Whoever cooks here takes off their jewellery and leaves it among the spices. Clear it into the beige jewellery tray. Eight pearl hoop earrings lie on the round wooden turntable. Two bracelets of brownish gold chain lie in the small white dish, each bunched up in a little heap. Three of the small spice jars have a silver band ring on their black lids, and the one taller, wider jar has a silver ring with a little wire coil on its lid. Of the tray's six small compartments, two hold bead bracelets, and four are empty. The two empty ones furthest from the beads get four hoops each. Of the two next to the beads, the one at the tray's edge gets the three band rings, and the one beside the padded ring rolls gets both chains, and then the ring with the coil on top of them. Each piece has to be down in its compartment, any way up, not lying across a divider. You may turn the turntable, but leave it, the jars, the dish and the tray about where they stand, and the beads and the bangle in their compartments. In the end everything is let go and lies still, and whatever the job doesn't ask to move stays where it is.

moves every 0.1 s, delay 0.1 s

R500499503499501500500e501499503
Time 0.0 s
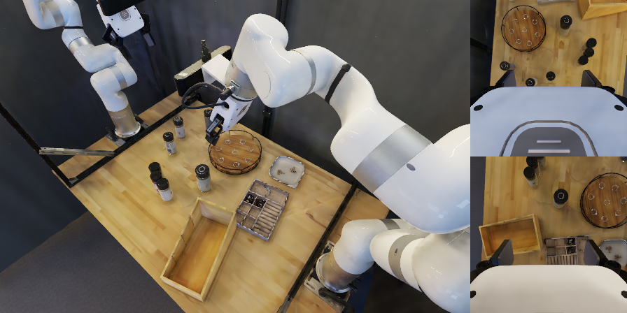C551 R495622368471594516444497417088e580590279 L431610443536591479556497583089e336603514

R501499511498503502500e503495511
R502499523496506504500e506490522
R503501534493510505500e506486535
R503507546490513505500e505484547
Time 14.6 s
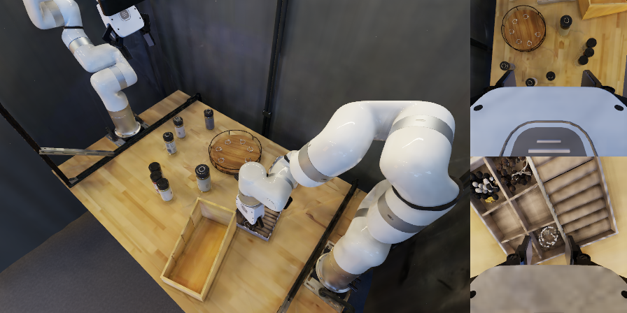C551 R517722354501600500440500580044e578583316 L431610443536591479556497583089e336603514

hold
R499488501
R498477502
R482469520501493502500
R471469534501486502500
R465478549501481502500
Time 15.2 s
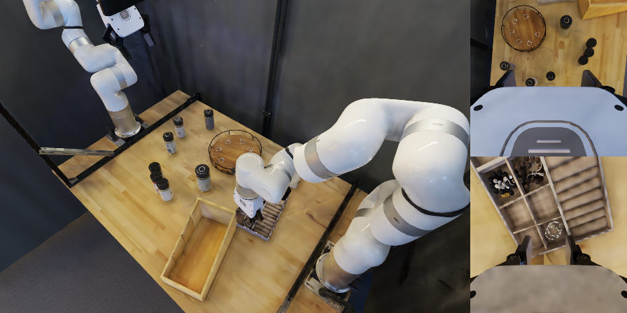C551 R512712360500600500431500572044e578583317 L431610443536591479556497583089e336603514

R466488556501477501500
R475496561500475500500
R481498564500472500500
R494500566500472500500
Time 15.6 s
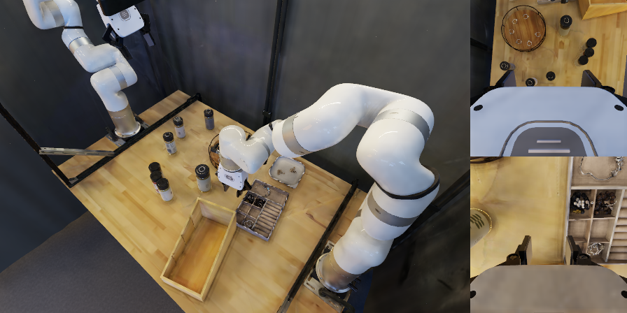C551 R501709384500600500407500538044e569586327 L431610443536591479556497583089e336603514

R502501566500471500500
R515504564501472500500
R522506561501473500500
R529511553500476500500
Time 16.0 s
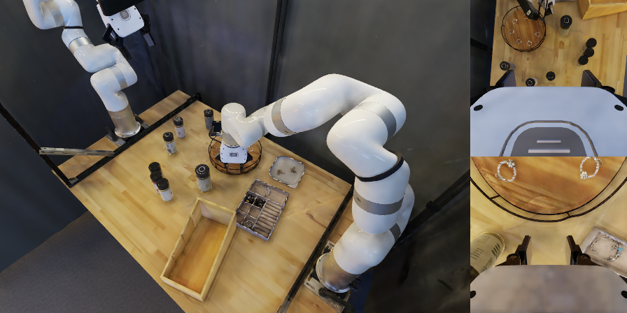C551 R507711413499600500401500488044e563592340 L431610443536591479556497583089e336603514

R531514548500479500500
R527519535500486500500
R521522526500491500500
R512521512499496500500
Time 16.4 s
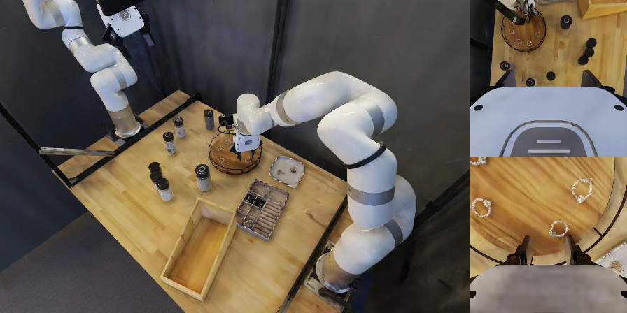C551 R516717426499600500405499468044e563596347 L431610443536591479556497583089e336603514

R506518505
R501510501
R500504500
hold
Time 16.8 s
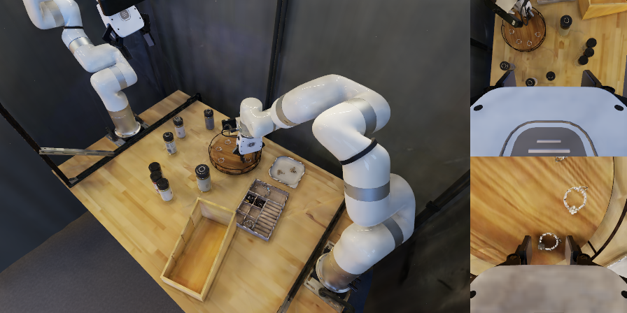C551 R518722427499600500405499468044e562599351 L431610443536591479556497583089e336603514

hold
R500500500
R500502501
R500503501
R500503500
R500502500
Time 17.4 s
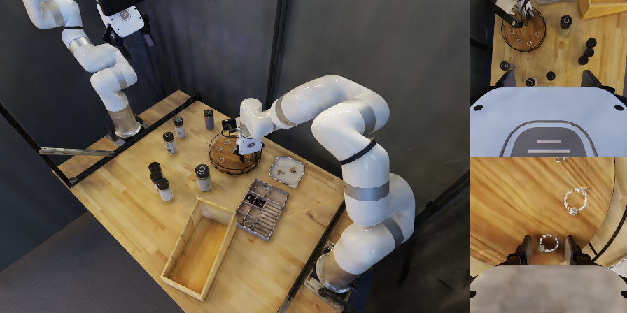C551 R518723427499600500405499468044e562599351 L431610443536591479556497583089e336603514

R500502500
R500502500500499500474
R500501500500499500474
R500501500500500500482
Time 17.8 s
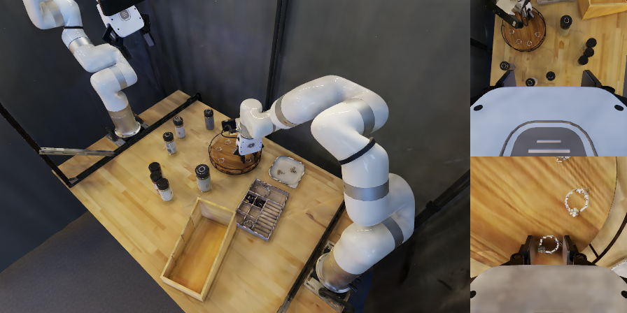C551 R518723427499600500405499468026e562599351 L431610443536591479556497583089e336603514

R501500500500500500493
R501500500500500500493
R500500500500500500493
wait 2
R499488497
R497475494
R487465477501510500490
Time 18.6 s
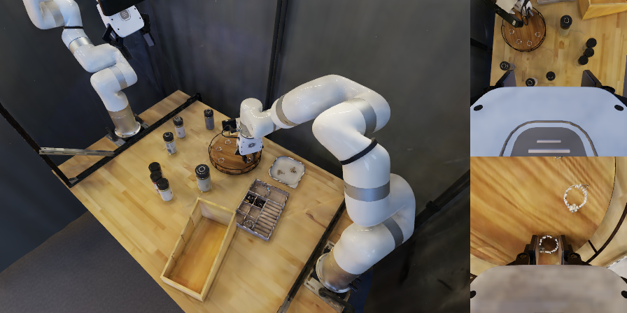C551 R517717425500600499404499472026e563596346 L431610443536591479556497583089e336603514

R480463458501519500490
R479473443500523500490
R483483438501528500490
R490495432500530500490
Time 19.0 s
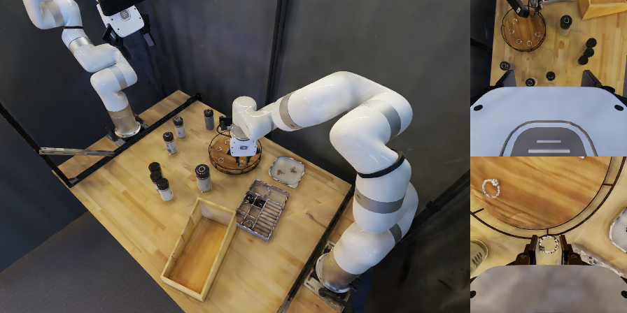C551 R510708405500600500400500506026e567589334 L431610443536591479556497583089e336603514

R494499431500531500490
R502504430499533500490
R506506430500532500490
R514512434500529500490
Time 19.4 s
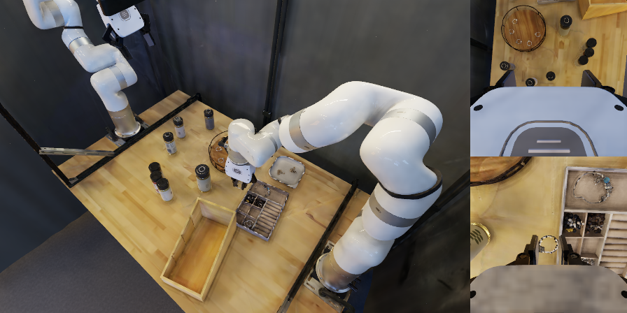C551 R510709374499600501420499560026e575584320 L431610443536591479556497583089e336603514

R516516437500525500490
R517523450499520499490
R514526463499513499490
R510524479499506499490
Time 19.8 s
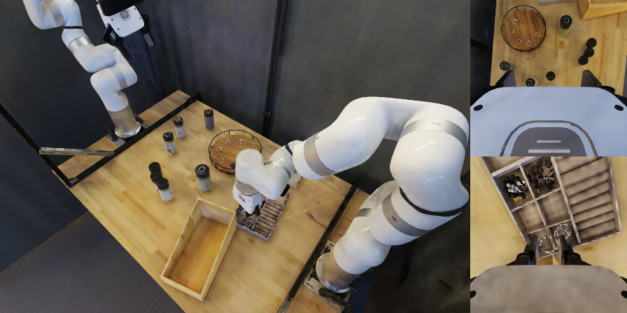C551 R515717357499600501440499580026e579583315 L431610443536591479556497583089e336603514

R506521489
R502512496500500500519
R502505498500500500519
R500500500500500500515
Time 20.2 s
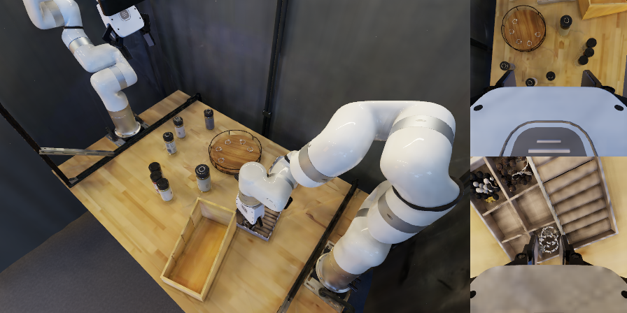C551 R517722354499600501440499580041e577583317 L431610443536591479556497583089e336603514

R500500500500500500505
hold
hold
hold
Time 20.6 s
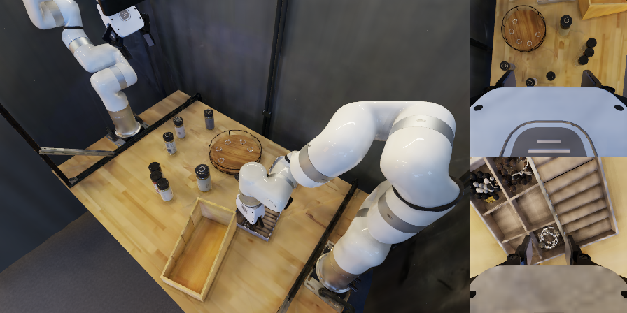C551 R516722354499600501440499580044e578583316 L431610443536591479556497583089e336603514

hold
R500488501
R500476502
R496469524501496501500
R495470543501492501500
R495482560501490501500
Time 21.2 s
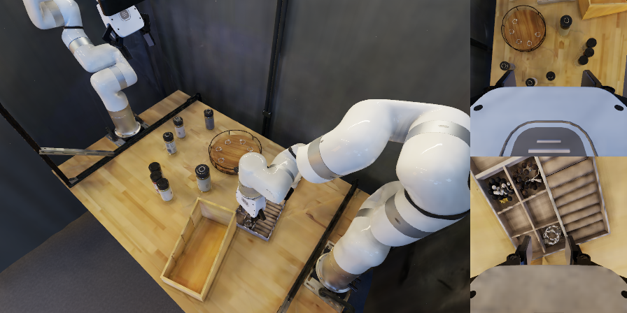C551 R516711365500600501431500573044e579583317 L431610443536591479556497583089e336603514

R496494566500487501500
R499503567499485500500
R498504568500483500500
R498505568500482500500
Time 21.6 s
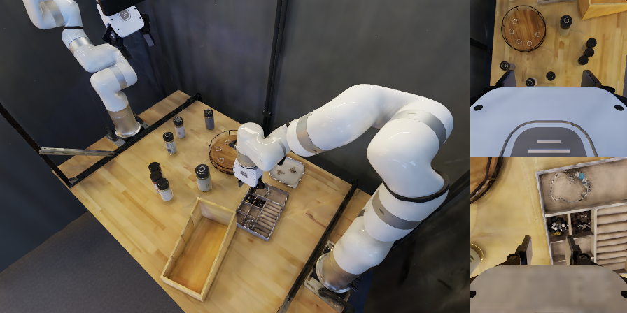C551 R515711392499600500414500551044e571586328 L431610443536591479556497583089e336603514

R498504568500481500500
R498504568501482500500
R497504568501482500500
R497505568500482500500
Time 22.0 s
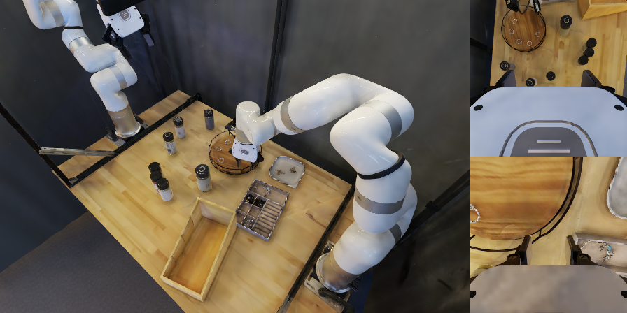C551 R514713416500600500404500527044e564593341 L431610443536591479556497583089e336603514

R496505568500483500500
R496506566500484500500
R496508564501486500500
R496512552501492501500
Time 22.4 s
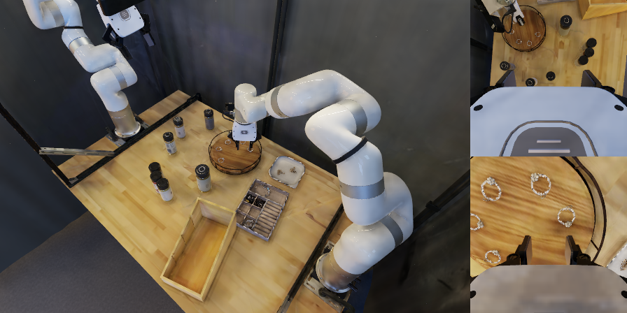C551 R513715443500600500400500502044e559605357 L431610443536591479556497583089e336603514

R496515541500496501500
R498516525
R498516514
R499509505
